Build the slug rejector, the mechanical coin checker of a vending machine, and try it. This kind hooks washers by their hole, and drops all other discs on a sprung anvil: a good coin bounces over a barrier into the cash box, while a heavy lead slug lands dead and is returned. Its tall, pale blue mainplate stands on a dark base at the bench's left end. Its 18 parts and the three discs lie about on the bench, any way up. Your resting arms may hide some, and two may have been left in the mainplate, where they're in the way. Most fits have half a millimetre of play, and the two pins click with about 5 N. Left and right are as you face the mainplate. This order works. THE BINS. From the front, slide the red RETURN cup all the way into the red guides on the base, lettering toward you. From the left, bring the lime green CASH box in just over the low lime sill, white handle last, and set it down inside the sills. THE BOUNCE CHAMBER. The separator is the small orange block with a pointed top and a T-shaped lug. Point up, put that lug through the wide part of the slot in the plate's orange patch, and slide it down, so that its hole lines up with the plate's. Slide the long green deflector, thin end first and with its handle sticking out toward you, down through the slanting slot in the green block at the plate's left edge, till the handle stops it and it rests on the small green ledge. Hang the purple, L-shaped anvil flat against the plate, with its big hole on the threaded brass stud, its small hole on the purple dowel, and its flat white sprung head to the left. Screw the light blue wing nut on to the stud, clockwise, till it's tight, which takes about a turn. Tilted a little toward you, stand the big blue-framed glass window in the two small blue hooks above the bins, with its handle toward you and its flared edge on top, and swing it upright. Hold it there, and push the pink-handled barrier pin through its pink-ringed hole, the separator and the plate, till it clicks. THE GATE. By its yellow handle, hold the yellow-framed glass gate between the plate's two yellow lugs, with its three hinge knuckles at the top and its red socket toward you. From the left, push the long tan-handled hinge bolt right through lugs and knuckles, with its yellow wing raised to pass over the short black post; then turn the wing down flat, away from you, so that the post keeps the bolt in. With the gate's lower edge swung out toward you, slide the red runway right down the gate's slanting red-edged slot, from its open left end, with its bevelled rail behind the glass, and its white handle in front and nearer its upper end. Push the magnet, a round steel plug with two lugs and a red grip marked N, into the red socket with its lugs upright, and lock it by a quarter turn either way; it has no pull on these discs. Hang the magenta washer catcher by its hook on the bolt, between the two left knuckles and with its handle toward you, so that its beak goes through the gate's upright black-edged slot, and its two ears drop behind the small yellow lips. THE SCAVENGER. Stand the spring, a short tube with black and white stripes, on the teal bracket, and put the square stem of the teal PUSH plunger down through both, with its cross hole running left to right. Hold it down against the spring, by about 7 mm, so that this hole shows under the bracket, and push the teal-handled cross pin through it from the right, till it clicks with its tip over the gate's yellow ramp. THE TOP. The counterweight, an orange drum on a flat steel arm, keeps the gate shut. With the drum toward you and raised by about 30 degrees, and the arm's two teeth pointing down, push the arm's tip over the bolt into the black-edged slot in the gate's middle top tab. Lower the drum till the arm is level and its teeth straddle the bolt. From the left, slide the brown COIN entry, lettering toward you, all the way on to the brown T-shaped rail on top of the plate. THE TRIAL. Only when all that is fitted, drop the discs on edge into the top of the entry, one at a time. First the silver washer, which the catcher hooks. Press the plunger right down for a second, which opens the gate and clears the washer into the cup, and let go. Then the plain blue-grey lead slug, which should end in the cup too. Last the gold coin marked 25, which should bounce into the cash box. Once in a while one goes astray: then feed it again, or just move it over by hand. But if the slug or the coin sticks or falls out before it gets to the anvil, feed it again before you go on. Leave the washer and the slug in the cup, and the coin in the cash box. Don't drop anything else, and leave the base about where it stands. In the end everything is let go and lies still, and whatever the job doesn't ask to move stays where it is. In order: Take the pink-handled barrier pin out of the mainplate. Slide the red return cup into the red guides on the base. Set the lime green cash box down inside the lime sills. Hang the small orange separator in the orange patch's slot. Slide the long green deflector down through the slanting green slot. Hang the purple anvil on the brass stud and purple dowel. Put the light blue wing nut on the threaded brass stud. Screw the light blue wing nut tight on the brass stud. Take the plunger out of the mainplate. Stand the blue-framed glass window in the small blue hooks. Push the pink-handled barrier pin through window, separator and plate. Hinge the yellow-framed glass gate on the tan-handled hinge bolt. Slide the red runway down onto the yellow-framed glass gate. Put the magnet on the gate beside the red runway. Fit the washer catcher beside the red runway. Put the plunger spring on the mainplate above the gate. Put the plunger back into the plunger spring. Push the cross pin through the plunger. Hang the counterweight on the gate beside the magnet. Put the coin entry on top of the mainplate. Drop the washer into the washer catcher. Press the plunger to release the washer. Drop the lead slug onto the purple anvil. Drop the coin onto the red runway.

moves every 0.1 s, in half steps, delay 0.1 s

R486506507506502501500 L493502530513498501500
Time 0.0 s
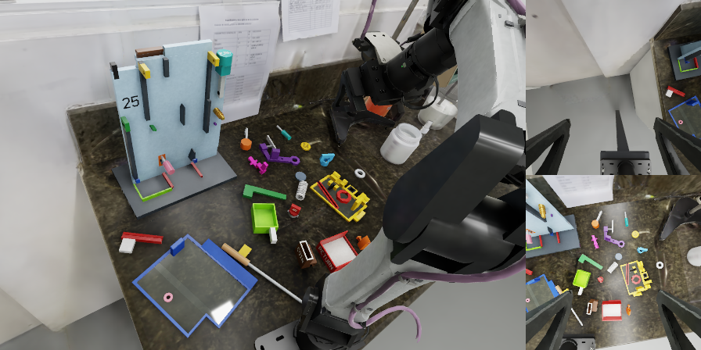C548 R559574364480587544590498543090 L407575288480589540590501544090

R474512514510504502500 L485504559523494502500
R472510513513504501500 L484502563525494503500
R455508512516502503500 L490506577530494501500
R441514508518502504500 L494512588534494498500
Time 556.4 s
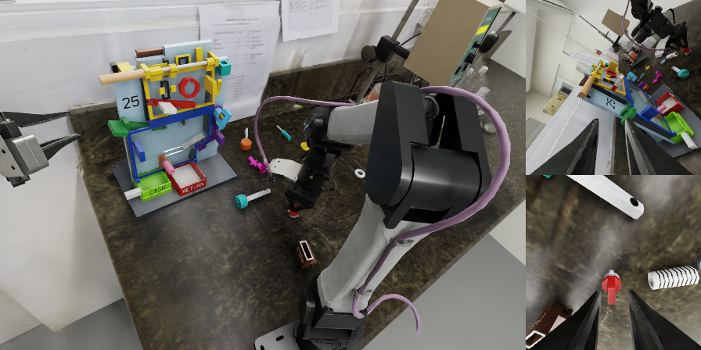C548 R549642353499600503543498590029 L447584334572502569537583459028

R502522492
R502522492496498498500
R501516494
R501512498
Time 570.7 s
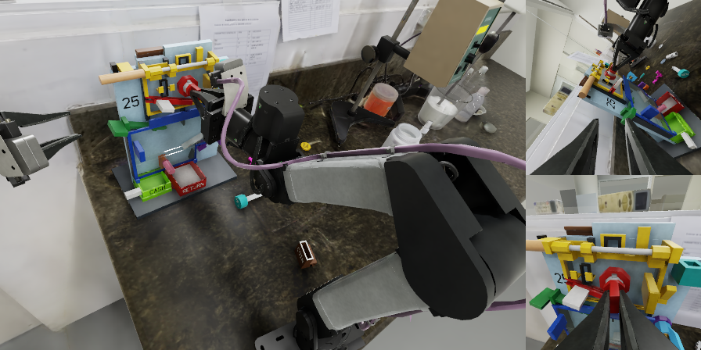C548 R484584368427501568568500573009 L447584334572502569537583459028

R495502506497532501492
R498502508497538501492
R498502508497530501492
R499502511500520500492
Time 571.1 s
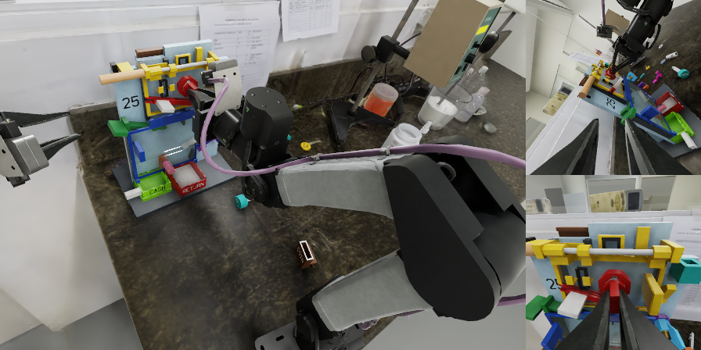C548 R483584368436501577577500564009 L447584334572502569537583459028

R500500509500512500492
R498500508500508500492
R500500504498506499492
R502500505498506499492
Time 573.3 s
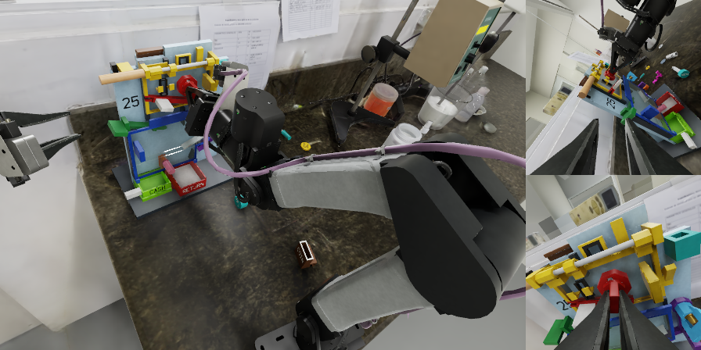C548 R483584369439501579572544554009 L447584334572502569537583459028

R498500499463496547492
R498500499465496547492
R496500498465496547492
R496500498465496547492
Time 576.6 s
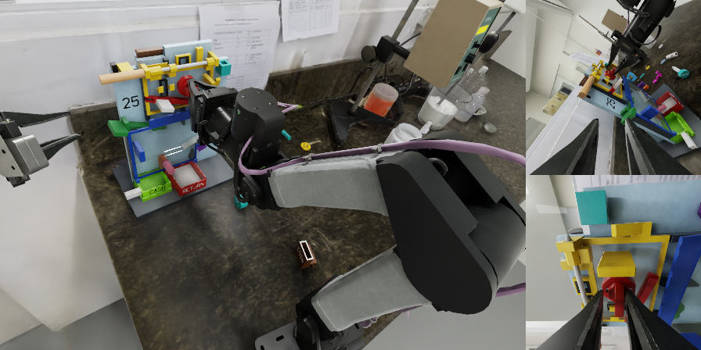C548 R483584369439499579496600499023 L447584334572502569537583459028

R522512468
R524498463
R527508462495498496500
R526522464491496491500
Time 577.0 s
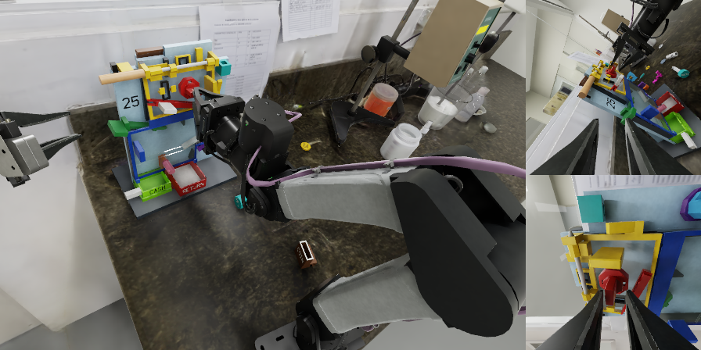C548 R487584364438499579496600499024 L447584334572502569537583459028

R530546465482494483500
R531566466475494477500
R536588470468492470500
R537602473463490465500
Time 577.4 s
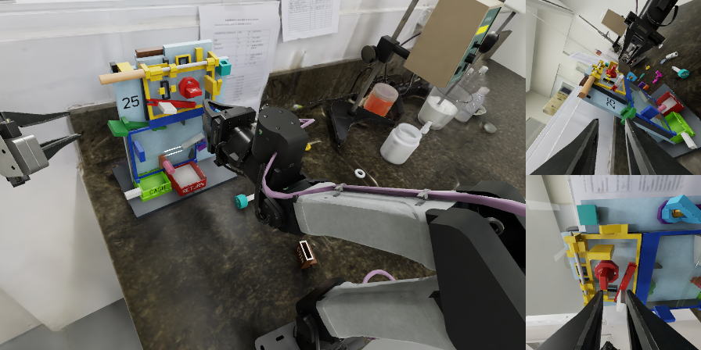C548 R492589359437508578503600492024 L447584334572502569537583459028

R530590479467492471500
R533592478464490468500
R537594478462490467500
R533574482469492472500
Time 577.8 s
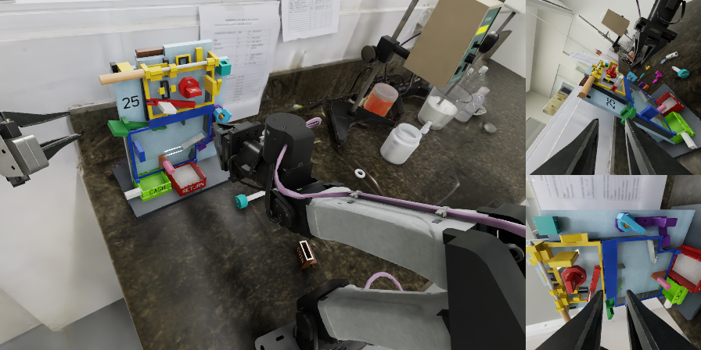C548 R499601358439529574518596477024 L447584334572502569537583459028

R535568486469490472505
R538562489468490470505
R548562501465492466505
R550572501461490462500
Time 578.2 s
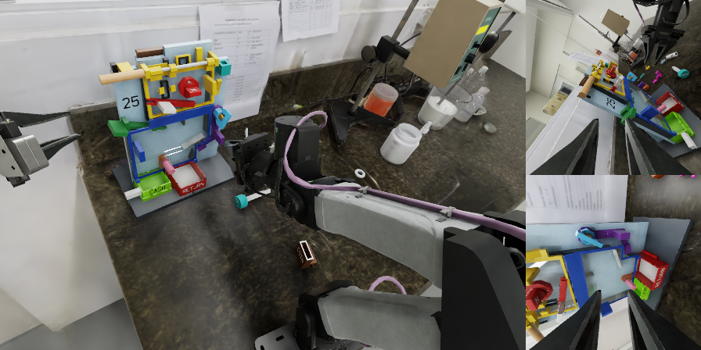C548 R506611359443547567531588464029 L447584334572502569537583459028

R552576502457490460500
R554576503455490459500
R555570506455490459500
R558564507452490460500
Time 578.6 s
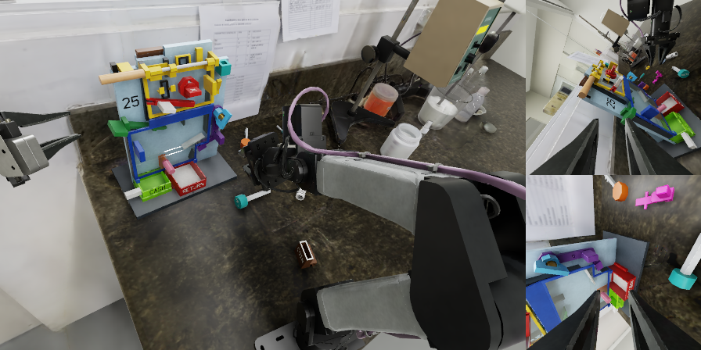C548 R515621364454569555547572449030 L447584334572502569537583459028

R559560510452490460506
R563556512451492459506
R562552514451492459500
R560546513452494460500
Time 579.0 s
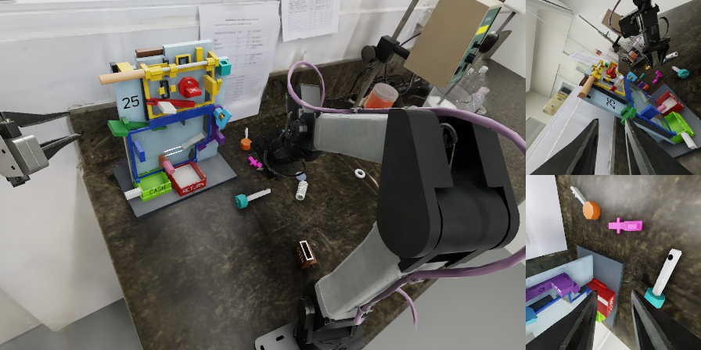C548 R524629373467587537561549438035 L447584334572502569537583459028

R547534498462496469500
R541526493466496473500
R535520492469498477500
R534516503471498477500
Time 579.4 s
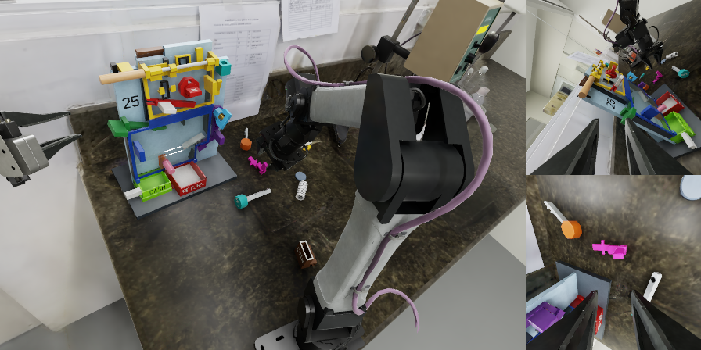C548 R528632377476593527566536434035 L447584334572502569537583459028

R528514493475500482500
R522510486480500486500
R518508484483502490500
R515506492485502491500
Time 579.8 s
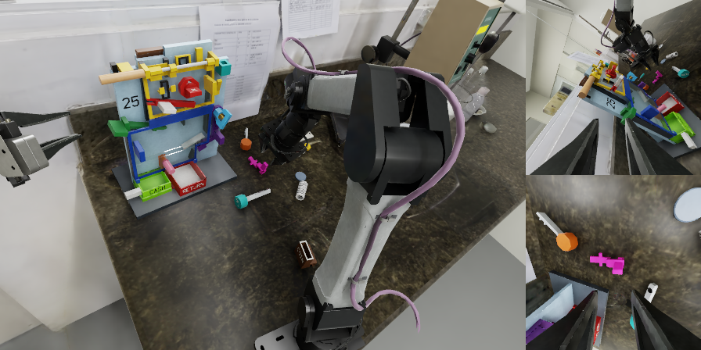C548 R530633381481596522569529433035 L447584334572502569537583459028

R512506497486502491500
R512506497486502491500
R513506495488502492500
R513506495488502492500
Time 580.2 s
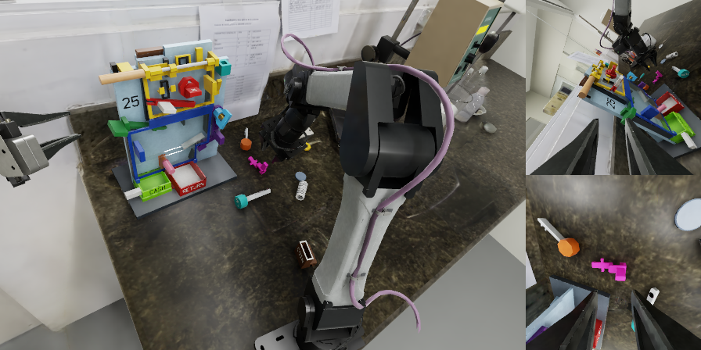C548 R531633384482596522569528433035 L447584334572502569537583459028

R512504488487502494500
R509504485487502494500
R509504480487502494500
R509506480487502494500
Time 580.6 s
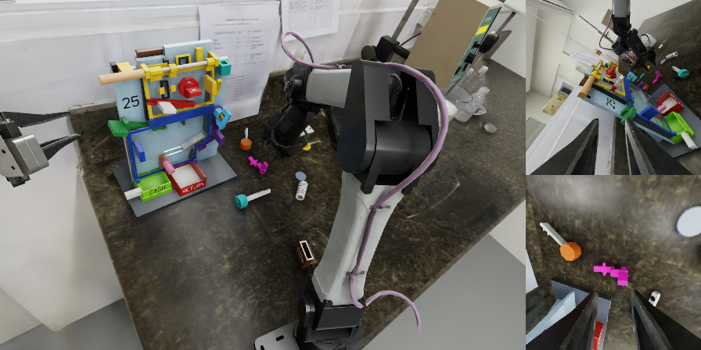C548 R531633385483596522569528433035 L447584334572502569537583459028

R509504480489502495500
R508504482489502495500
R506504483491502496500
R504504486493502497500
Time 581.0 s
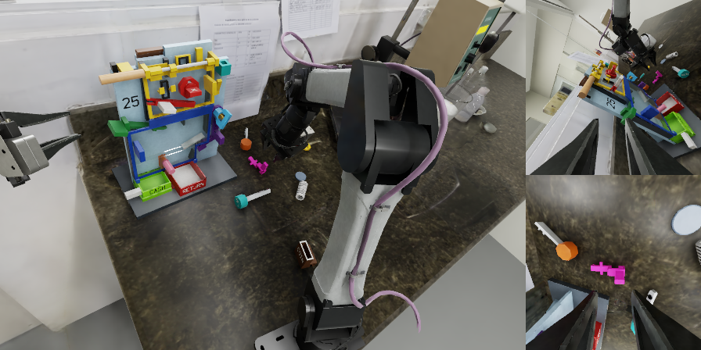C548 R532633383484597519569525432035 L447584334572502569537583459028

R502504490
R501502494
hold
hold
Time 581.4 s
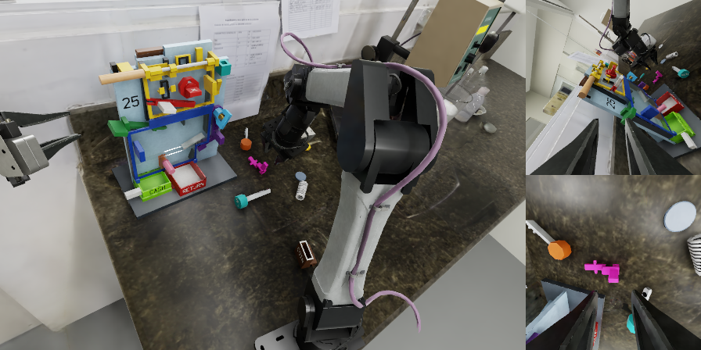C548 R532634382485597517569522431035 L447584334572502569537583459028

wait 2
R492516507
R487530514501502503500
R486536516503504504500
R487536514
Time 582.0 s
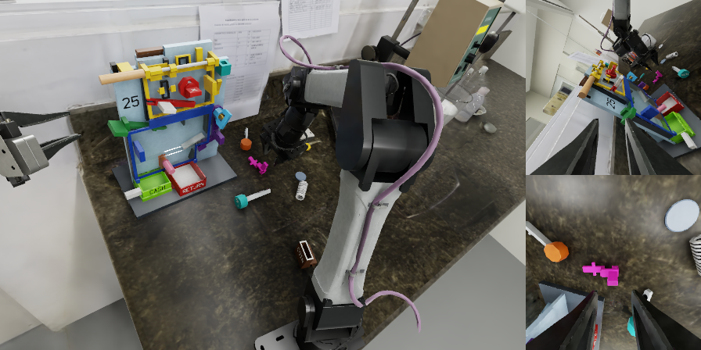C548 R532637383486598516568522430035 L447584334572502569537583459028

R487530509
R488530503501498503500
R487530499
R486526496
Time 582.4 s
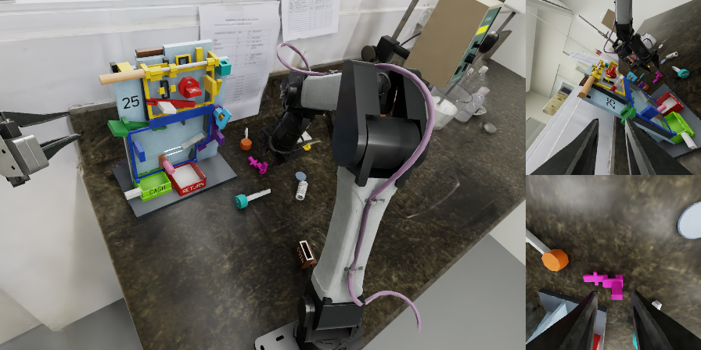C548 R532641385485597518567523429035 L447584334572502569537583459028

R488524492497498501500
R487524490
R488528488495498502500
R490526489495498502500
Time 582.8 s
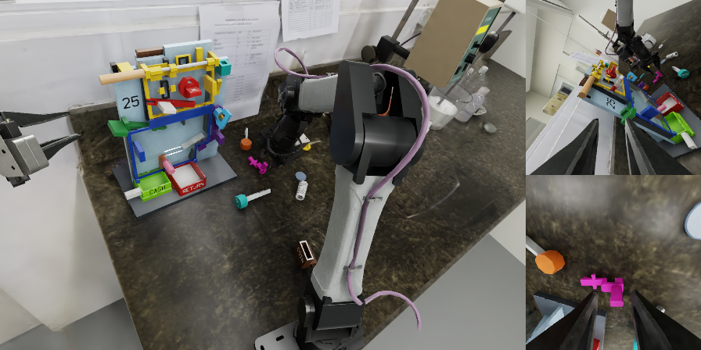C548 R531643385485597517567523429035 L447584334572502569537583459028

R492520489
R491512491
R491508491
R491508491
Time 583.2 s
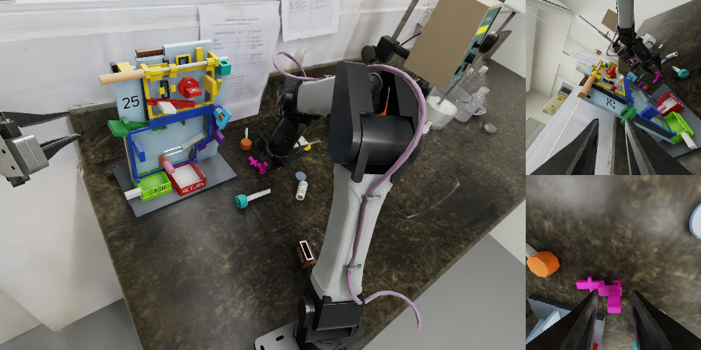C548 R531644385485598516567522429035 L447584334572502569537583459028

R491508491
R492506494
R493504497
R496502498
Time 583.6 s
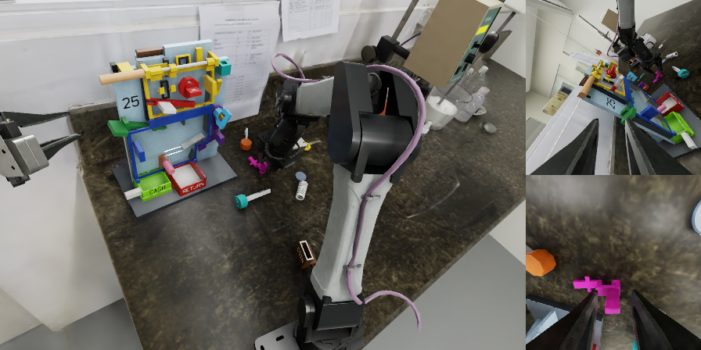C548 R531645384485598516567522429035 L447584334572502569537583459028

hold
R499502497500500500465
R500500500500500500465
R500498500500500500486
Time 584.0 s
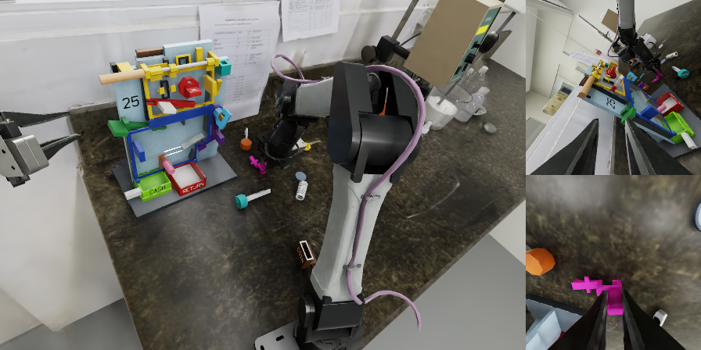C548 R530645384485598516567522430013 L447584334572502569537583459028

R500498500500500500487
R500498500500500500487
R500498500500500500487
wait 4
R503482495499498497490
R504466491497498496490
R504448491502492492490
R503432499510488487490
R501422503523480480490
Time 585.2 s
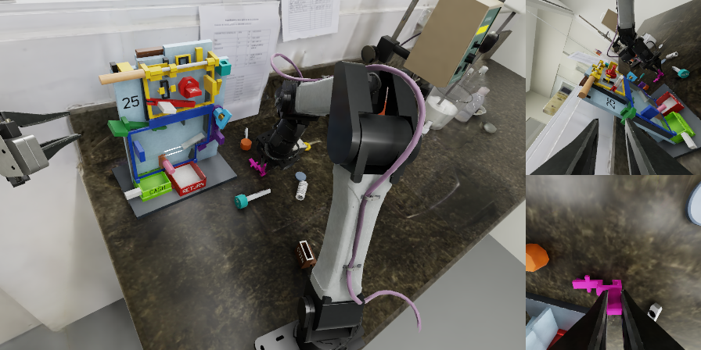C548 R530643381486598512569518430013 L447584334572502569537583459028

R499422502532472473490
R499428493532468469490
R501440485532466464490
R500444487532466464490
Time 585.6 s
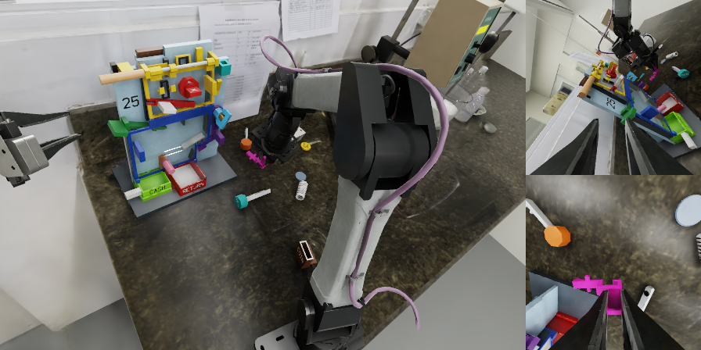C548 R527634378495597523581518444013 L447584334572502569537583459028

R501442487535466463490
R500438491534466465490
R500436496536466466490
R497436496536468466490
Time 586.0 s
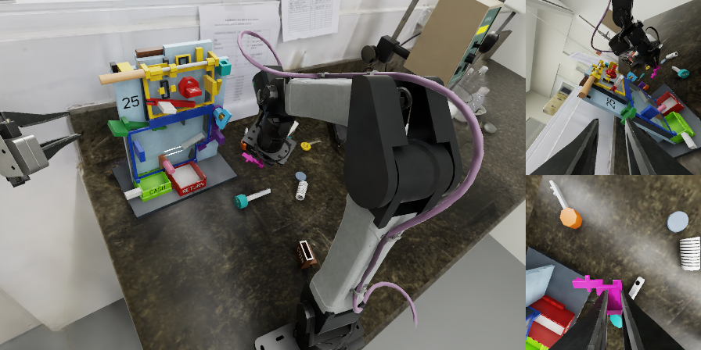C548 R525628373503594534592511462013 L447584334572502569537583459028

R498438495537468464490
R496438494537468464490
R495436496537468464490
R495434497536468466490
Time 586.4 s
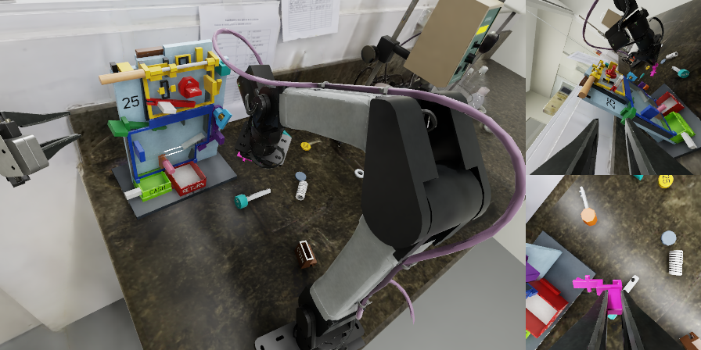C548 R522622369509588547598500481013 L447584334572502569537583459028

R495434497538470467490
R495436497537472469490
R494438499535472468490
R491434500535472468490
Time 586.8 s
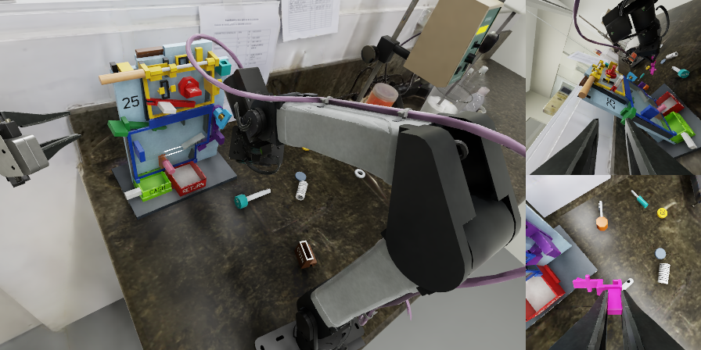C548 R519615365511579560599488498013 L447584334572502569537583459028

R489434499537472469490
R488432497537472469490
R487430499539472469490
R487428500539472469490
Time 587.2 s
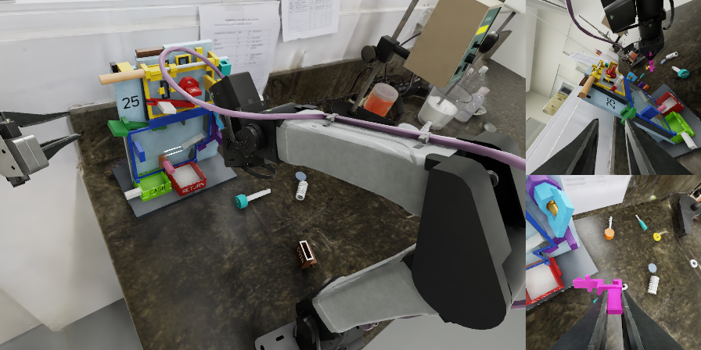C548 R515609362510568573594471515013 L447584334572502569537583459028

R485428499539470469490
R483428499539470469490
R479426497539470469490
R478426496539470469490
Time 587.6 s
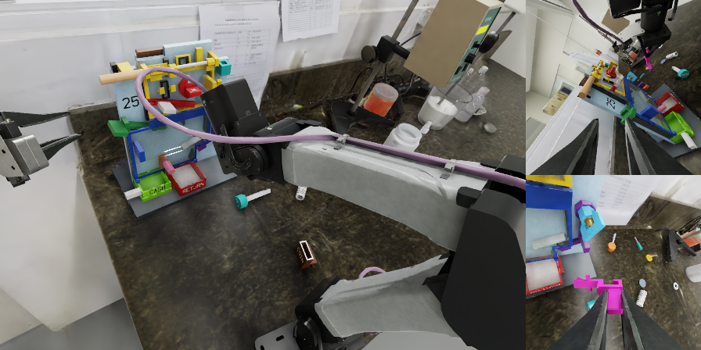C548 R512603359505558581586456526013 L447584334572502569537583459028

R478424496540470472490
R478424496540470472490
R478424496540470472490
R474422494540468472490
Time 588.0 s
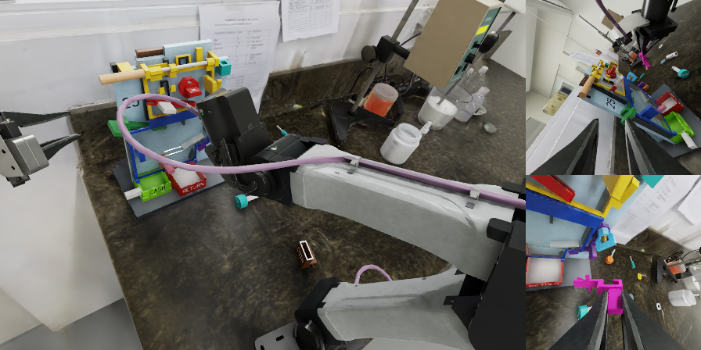C548 R507597357496546588572440535013 L447584334572502569537583459028

R472424494539468474490
R472424494539468474490
R470424493538468476490
R467426491538466476490
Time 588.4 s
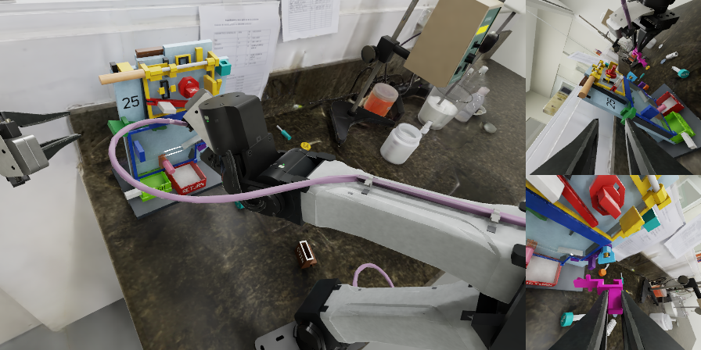C548 R502589354485534593552423537013 L447584334572502569537583459028

R463426489538464476490
R461426488537464478490
R460426486537462478490
R460426486537462478490
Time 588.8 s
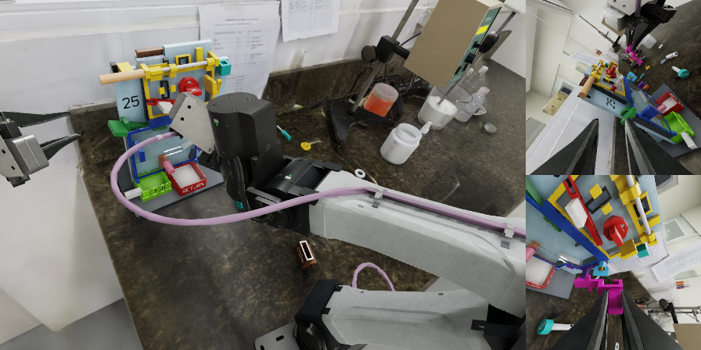C548 R497583352471526592532412535013 L447584334572502569537583459028

R461428484537462478490
R460430486537462478490
R459430483534462479490
R461428484536462479490
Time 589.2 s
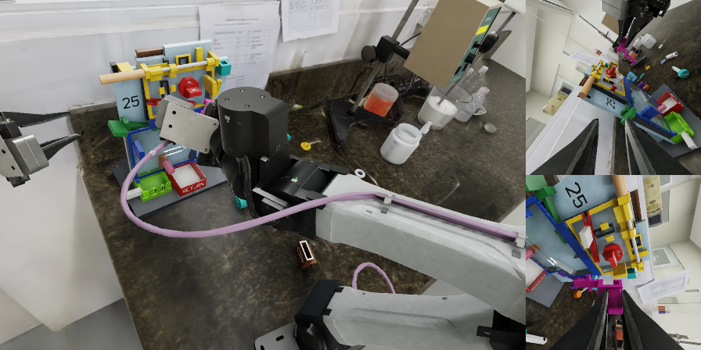C548 R492579350459521589515405529013 L447584334572502569537583459028

R463422485535462481490
R463410489538464485490
R467402491538466489490
R474412499535474496490
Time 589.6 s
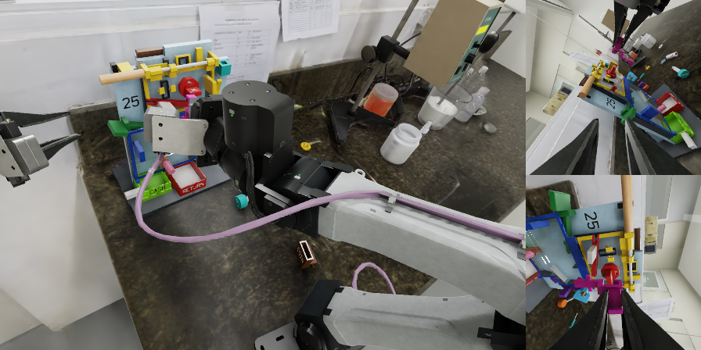C548 R486575348446519582496402520013 L447584334572502569537583459028

R478424505532480502490
R485446508524488505490
R489456510519494507490
R495462511515498509490
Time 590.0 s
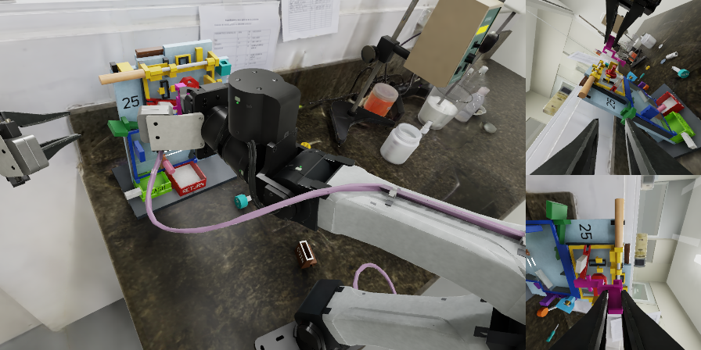C548 R483573348439516578490401512013 L447584334572502569537583459028

R499466513513500510490
R501472512510502511490
R503478512508502511490
R504480511509502509490
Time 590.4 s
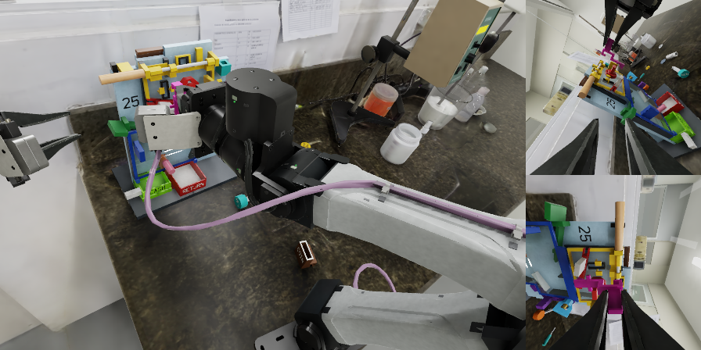C548 R482573349439515578490401511013 L447584334572502569537583459028

R504478511509502509490
R505474509509502509490
R506470507510502511490
R506470507510502511490
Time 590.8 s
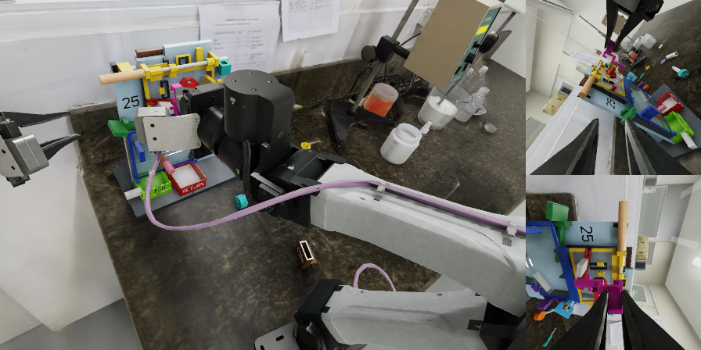C548 R482574349439515578490401512013 L447584334572502569537583459028

R506470507508502511490
R506474505507502508490
R503478504506502505490
R502484501505500504490
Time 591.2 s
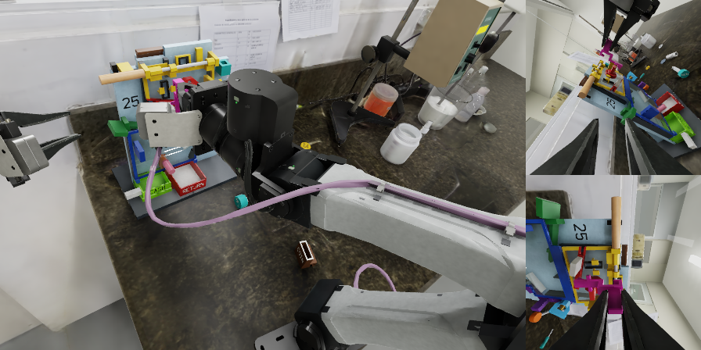C548 R482571350439511578493401509013 L447584334572502569537583459028

R502488501
R503494499
hold
hold
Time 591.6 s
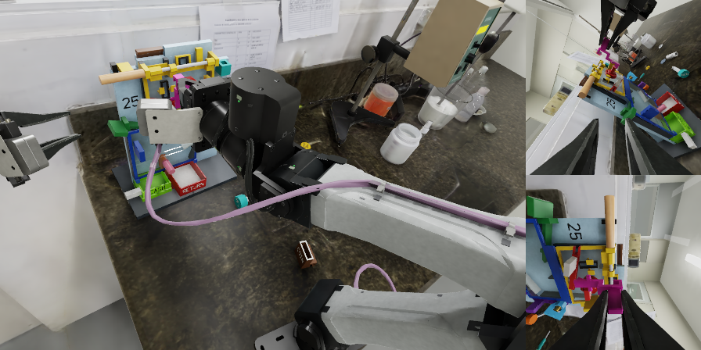C548 R482570350439509579495400508013 L447584334572502569537583459028

hold
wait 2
R490502511498502499490
R484500521
R483500523
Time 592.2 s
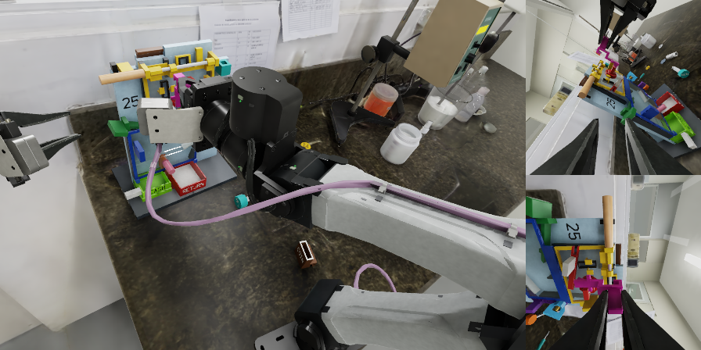C548 R482571351439510579494401508013 L447584334572502569537583459028

R484492525499504502490
R485484522
R485482522500504504490
R485484522
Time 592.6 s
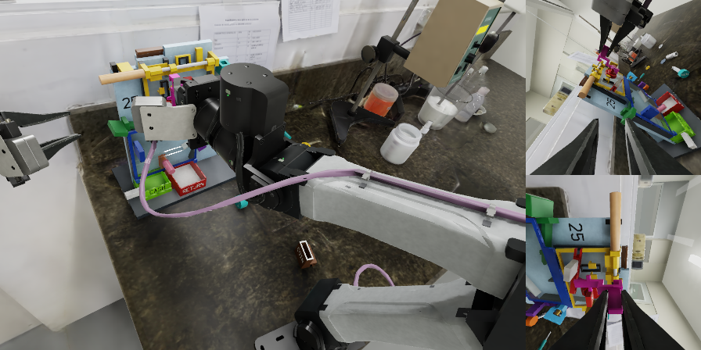C548 R480572353440512579493401509013 L447584334572502569537583459028

R490486517
R490488517
R487490518499504502490
R487490518
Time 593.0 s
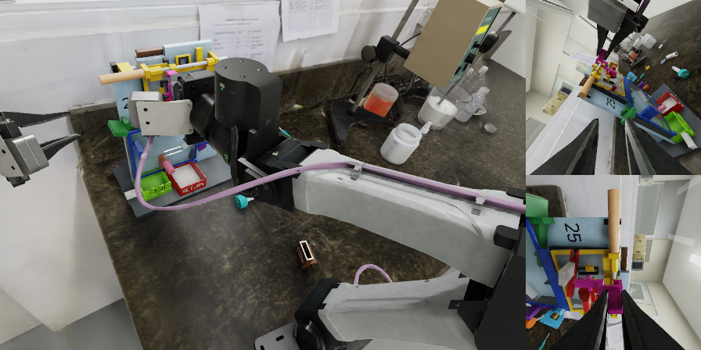C548 R478572355440512579492401510013 L447584334572502569537583459028

R491488515
R495490511
R496490509
R496488509
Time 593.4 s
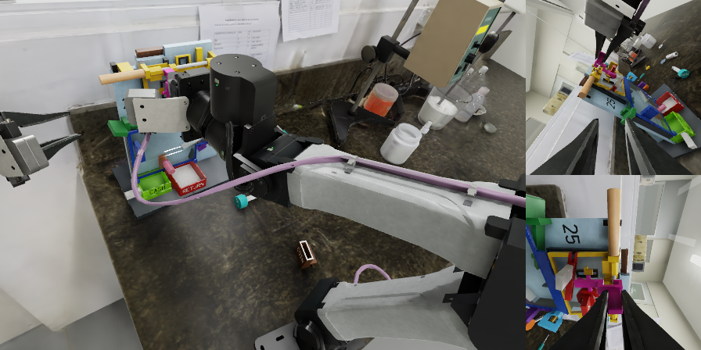C548 R477572356440513579492401510013 L447584334572502569537583459028

R496488509
R496488509
R499492506
R500498504
hold
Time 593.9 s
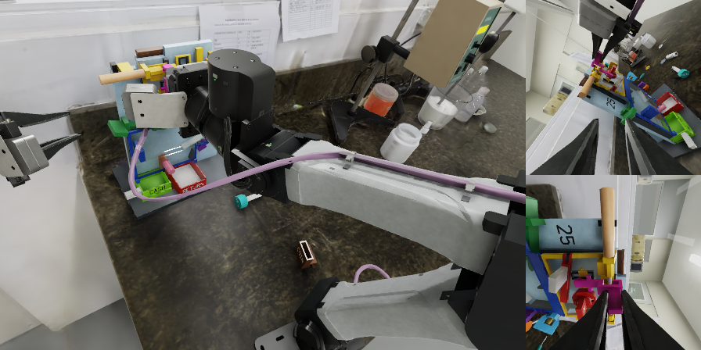C548 R477571357441512580493401510013 L447584334572502569537583459028

hold
hold
hold
hold
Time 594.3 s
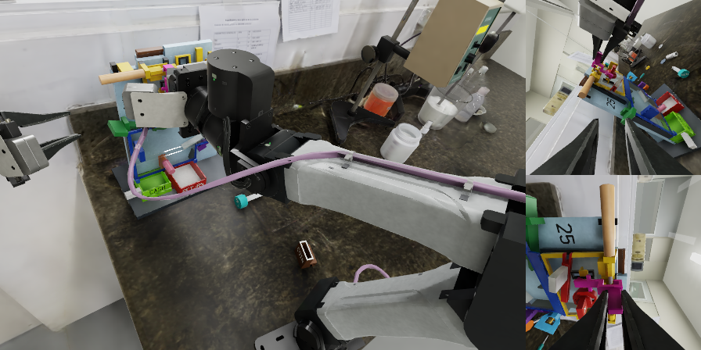C548 R477571357441512580493401510013 L447584334572502569537583459028

R497498505
R495500511
R493500514
R493502510
R495500502
R496498498
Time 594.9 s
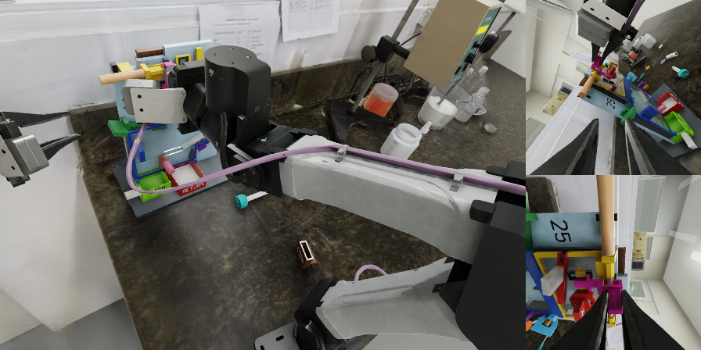C548 R476571359442512581493401510013 L447584334572502569537583459028

R496498498
R496498498
hold
hold
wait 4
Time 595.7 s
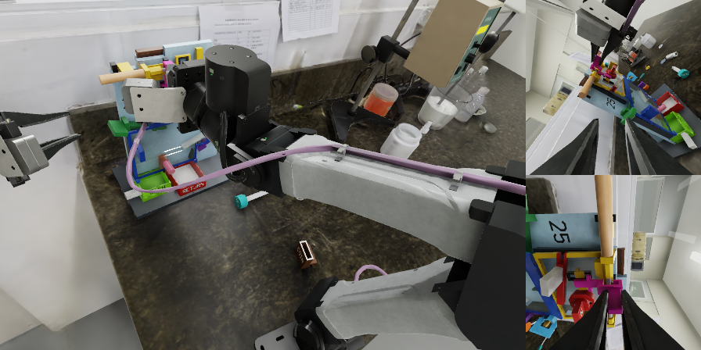C548 R476571359442512580494401510013 L447584334572502569537583459028

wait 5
R498500499
R495500496
R495500496
R497500496
hold
hold
hold
hold
R497502496
R497502496
R497502496
R497502496
hold
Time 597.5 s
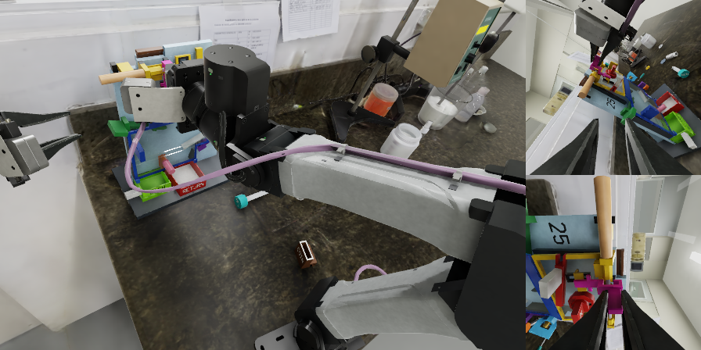C548 R476571359442512580494401510013 L447584334572502569537583459028

hold
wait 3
R496502500
R495502502
R495502502
